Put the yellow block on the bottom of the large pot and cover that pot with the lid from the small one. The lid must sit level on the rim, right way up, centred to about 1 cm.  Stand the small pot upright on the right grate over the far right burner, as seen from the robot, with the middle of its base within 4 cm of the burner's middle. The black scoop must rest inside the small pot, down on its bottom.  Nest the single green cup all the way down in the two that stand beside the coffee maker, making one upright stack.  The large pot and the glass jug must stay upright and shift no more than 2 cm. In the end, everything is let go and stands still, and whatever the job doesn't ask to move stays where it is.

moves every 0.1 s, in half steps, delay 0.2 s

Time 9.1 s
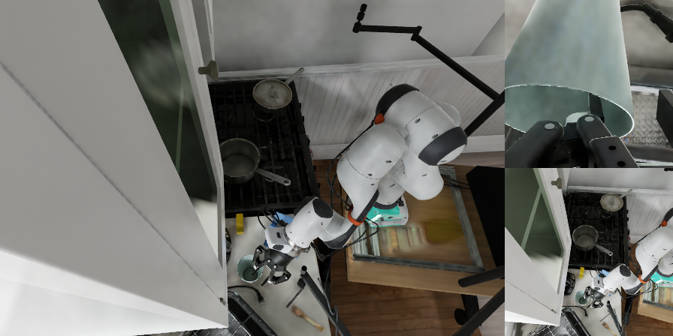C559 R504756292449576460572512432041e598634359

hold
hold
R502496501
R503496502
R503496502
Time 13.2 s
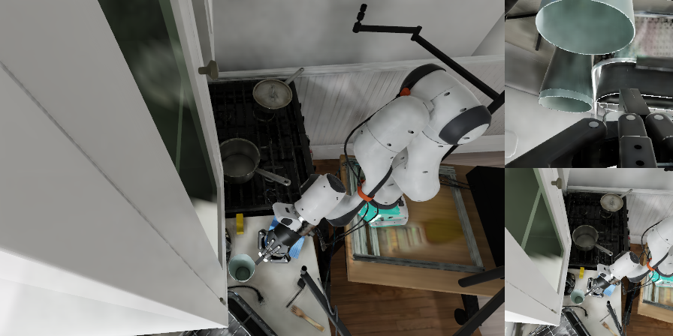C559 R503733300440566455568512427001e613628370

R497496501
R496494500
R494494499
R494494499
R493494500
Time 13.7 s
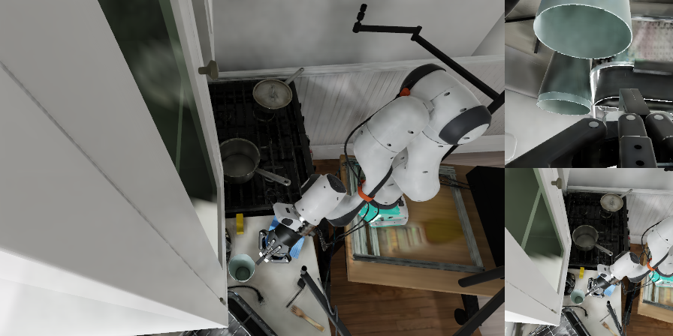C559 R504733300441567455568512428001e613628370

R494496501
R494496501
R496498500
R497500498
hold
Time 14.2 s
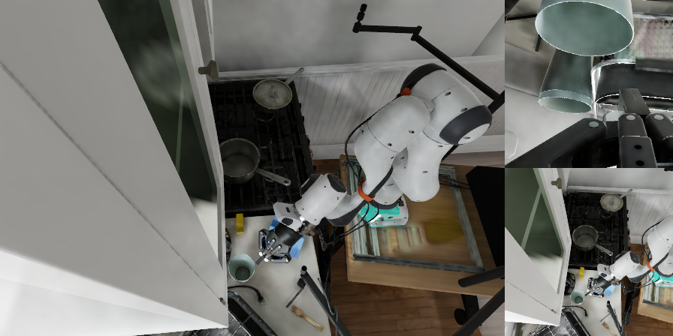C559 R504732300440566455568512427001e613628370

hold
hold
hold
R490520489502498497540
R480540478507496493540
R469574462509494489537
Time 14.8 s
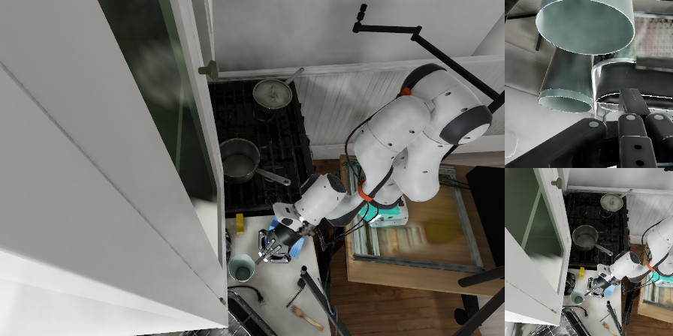C559 R503732300440567456568513427002e612629370

R460602447511492486528
R458614446507492488520
R461616450504494493511
R466600460502494497500
R473582467
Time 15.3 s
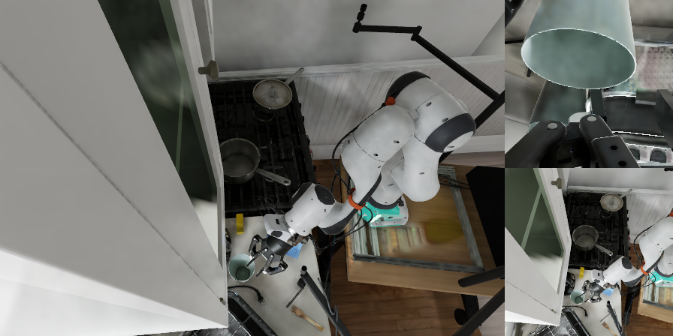C559 R499744296445573459570512429040e603632365

R479550480
R483526489
R488510493
R493504493
R495504492
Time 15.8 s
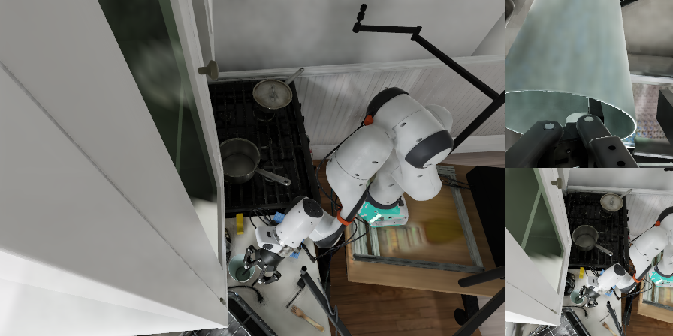C559 R496756292448575459571511430041e593637359

R497504493
R499506494
R498506496
R498504499
hold
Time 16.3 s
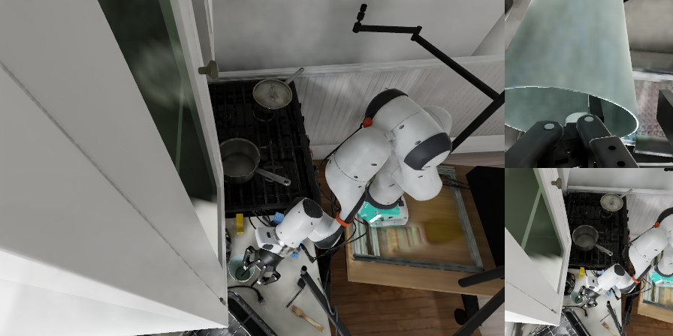C559 R495756291447574458571512431041e592637358

hold
hold
hold
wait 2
R502500501500500500460
R502500501500500500460
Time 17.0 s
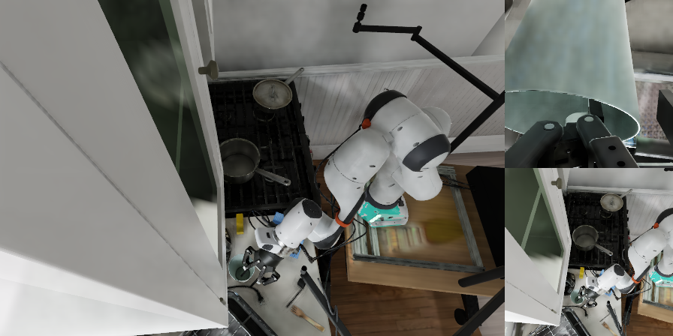C559 R495757291447574458571512431041e591638357

R502500501500500500462
R502500501500500500472
R502500501500500500481
R502500501500500500490
R502500501500500500493
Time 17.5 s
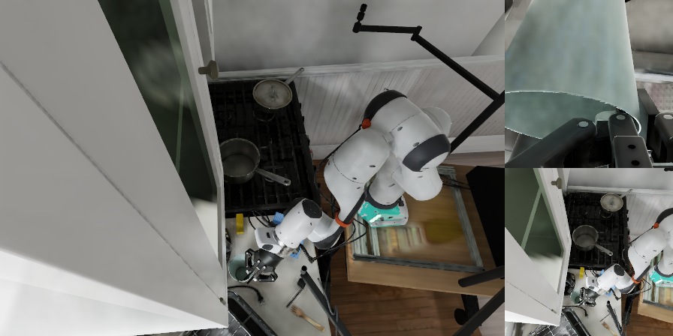C559 R495757291447573458571512431009e591638357

R502500501500500500493
R502500501500500500493
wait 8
R504480500
R508462503498500503493
R510424506496498507493
R515392509495496511493
R513380513494496513493
R509384520496496514493
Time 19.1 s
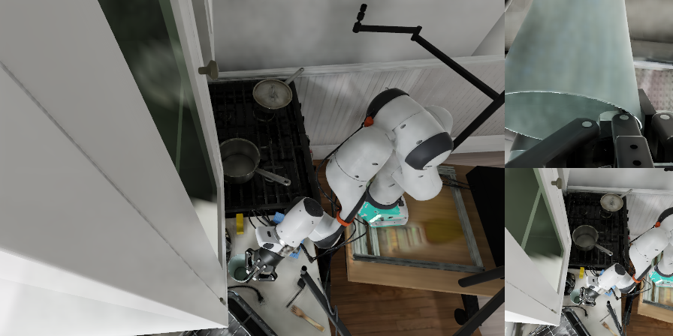C559 R495752290445572456572513432007e593637359

R505410522498498511493
R502434520500500507493
R503464514
R505482510
R506494509
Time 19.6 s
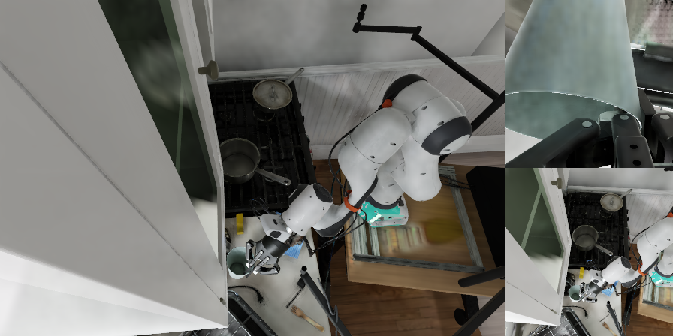C559 R494734292440564452572518433007e602632365

R506498509
R504498509
R504496509
R502494508
R500494507
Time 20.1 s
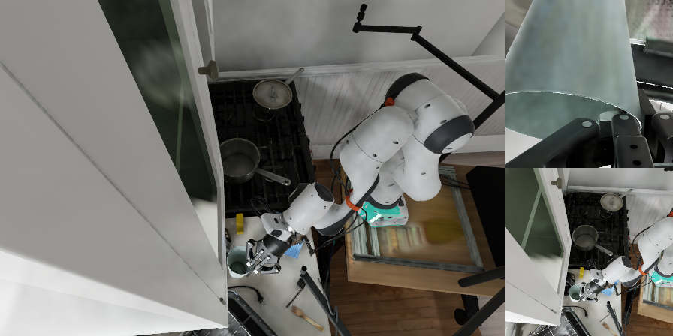C559 R495733292440564452572518433007e604631366

R501496503
hold
hold
hold
hold
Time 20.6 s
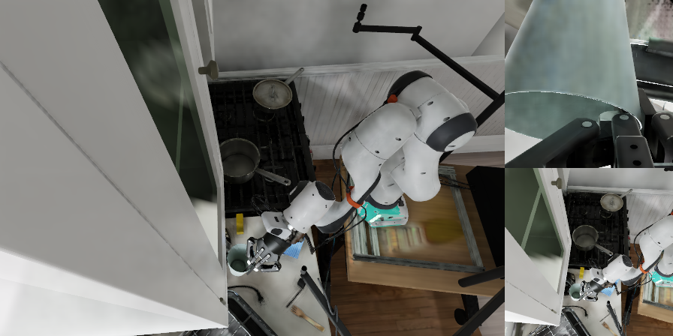C559 R495732293440565454572518433007e605631367

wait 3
R498478499493500503493
R498456499489500507493
R494414499478500512493
R492382497469502516493
R472382488467502515493
R453394478468504513493
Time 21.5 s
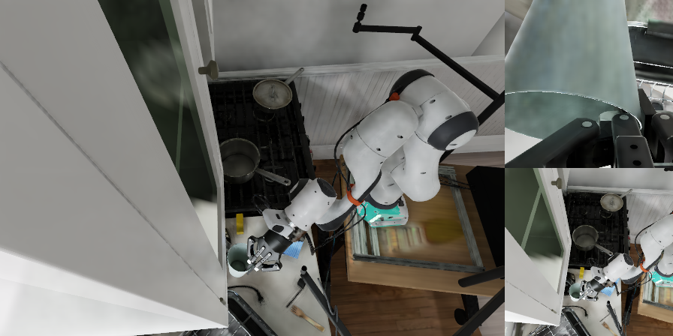C559 R495727292438561450571516432007e606630367

R420432455474504507493
R394462436479504503493
R371490420481502500493
R359510408482502498493
R354522402483502497493
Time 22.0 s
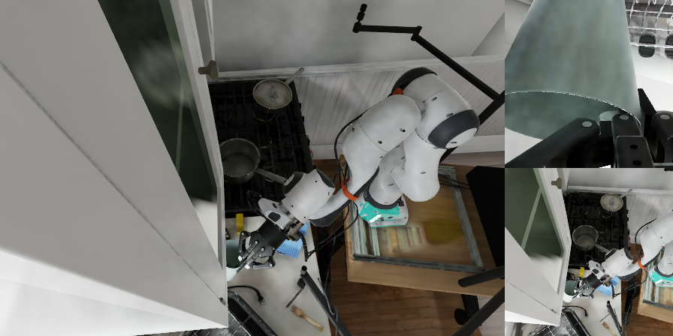C559 R486710289433549444567509427007e605631368

R349524402485502498493
R360532411490504494494
R373540421495506490494
R400548438500508486494
R420552450503508483493
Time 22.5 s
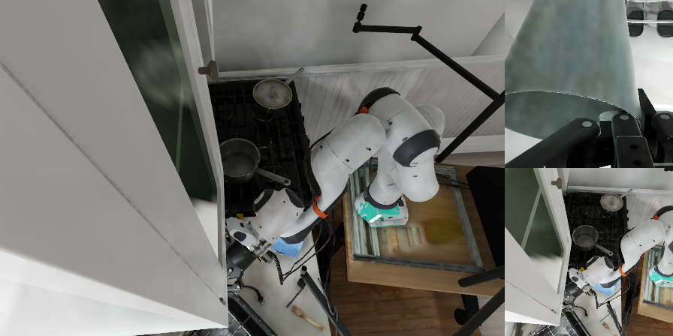C559 R465713275433548443565501424007e587640361

R440556460506508483494
R448556466507510481493
R456560468509506482494
R463562465512502484494
R470566465517494487494
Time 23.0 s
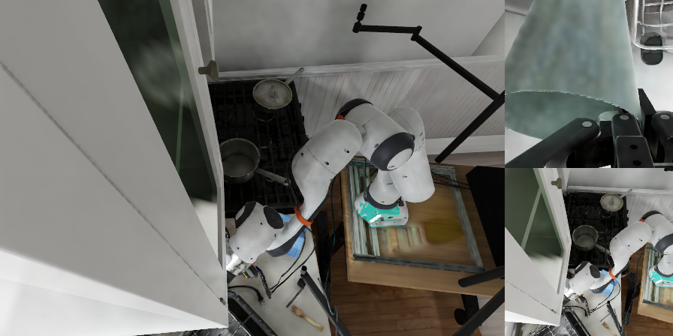C559 R455723268436559451560497420007e575648362

R476570464522486490494
R480572464522482495493
R482572465521482497494
R484572469518484497494
R486572473517486499493
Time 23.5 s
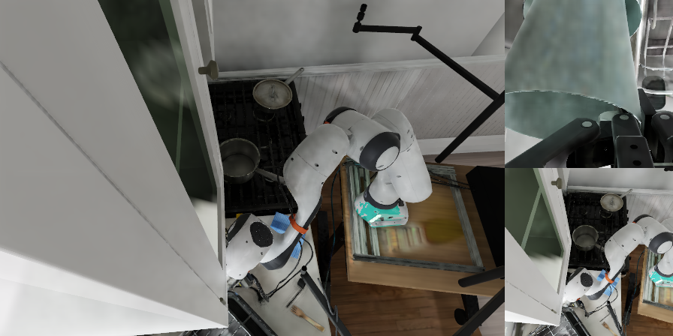C559 R453733265442570458562504422007e569654363

R488566474512488500494
R490560475509490501494
R489544479506494501494
R489532484506496501494
R488522485505496503494
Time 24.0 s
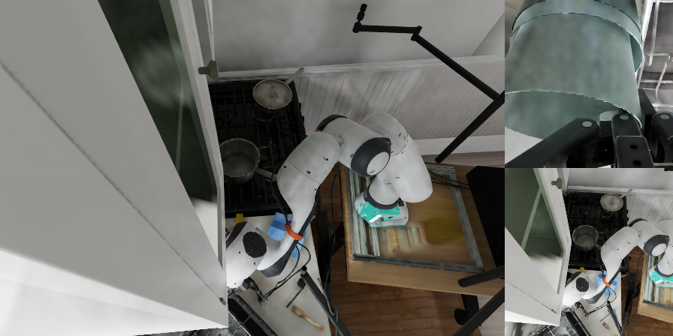C559 R453742262446574460567509426007e565659362

R490518486505496503494
R491516488
R491518488
R493516489
R494512491
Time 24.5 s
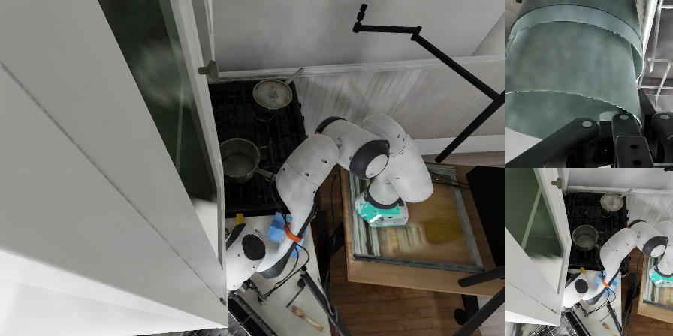C559 R452744262446574461567510426007e564660361

R494506494
R496500500
hold
hold
hold
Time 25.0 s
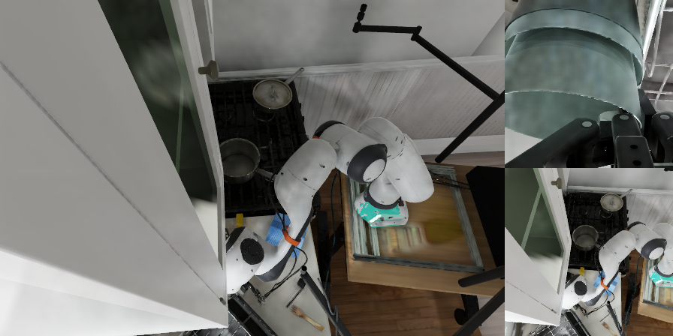C559 R451746260446574461568512427007e563662359

hold
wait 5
R503500502498500499516
R503500502498500499516
R503500502498500499515
R503500502498500499506
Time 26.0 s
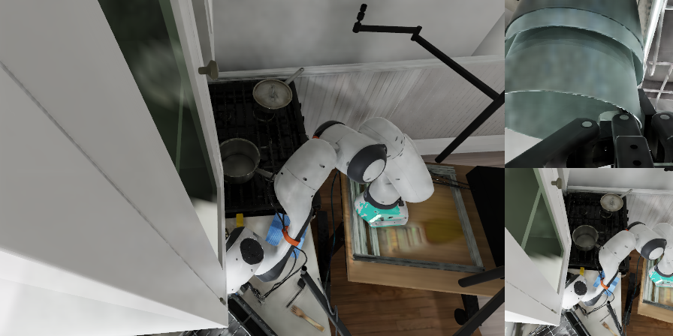C559 R451746260445574461568512427012e563662359

hold
R504500500
R504500500
R506500499
R506500499
R504500500
hold
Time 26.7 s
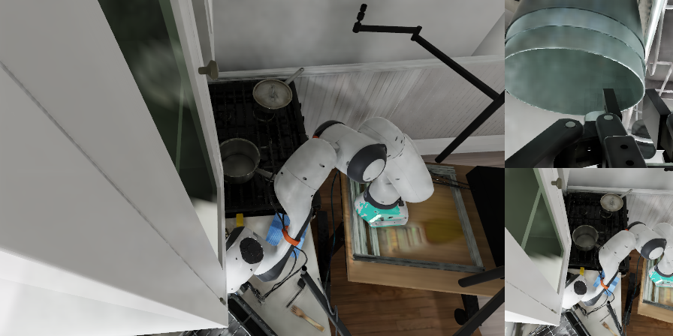C559 R451746261446574461568511427022e563662359

hold
hold
hold
hold
hold
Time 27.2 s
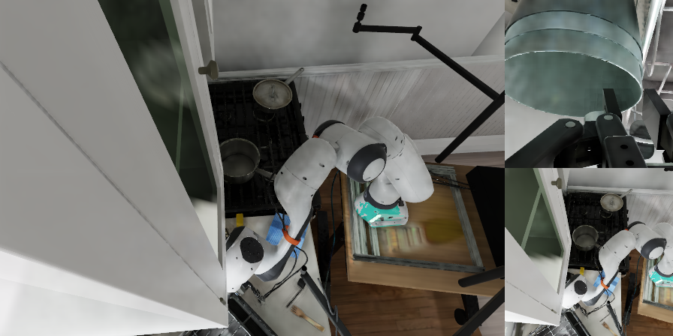C559 R451746261446574460568511427022e563662360

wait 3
R506486506494504494526
R511472509490506489526
R534462526486504482524
R555460541485502479515
R589470569493498474506
R616482593499492471500
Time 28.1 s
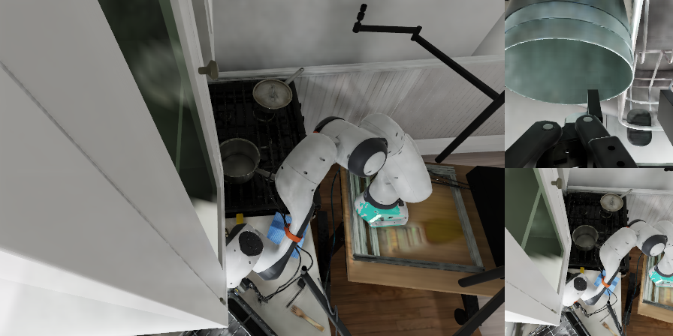C559 R453741261449574456567502426046e565659364

R633498611513490471500
R638510623526488474500
R636518629535486474500
R634518630538486477500
R628512631538486477500
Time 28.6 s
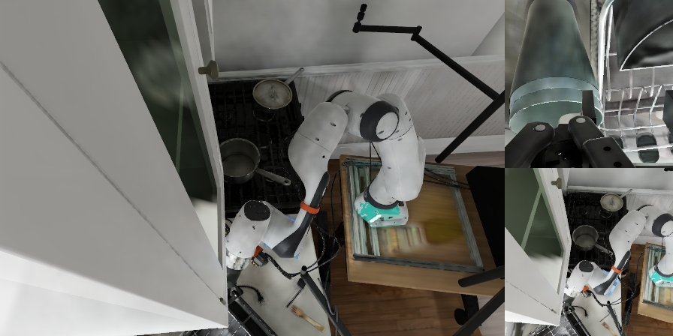C559 R473739277466582454571490430049e573649381

R621510632540488478500
R606510636540484480500
R592510640542480486500
R549514646538466495500
R510518650537456502500
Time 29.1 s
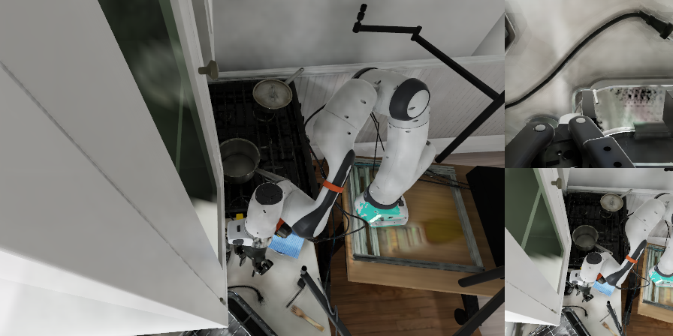C559 R498745299486594470577491437049e589639390

R471520649532444508500
R443518646529436513500
R427516636525434516500
R423516628521434515500
R425510609518442513500
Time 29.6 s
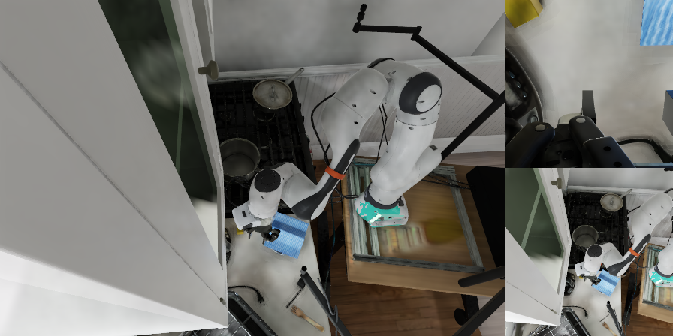C559 R503753328494599489594502465049e596636395

R428504594514450511500
R433496569511462509500
R440490552508472510500
R448482531506484509500
R454478516505492508500
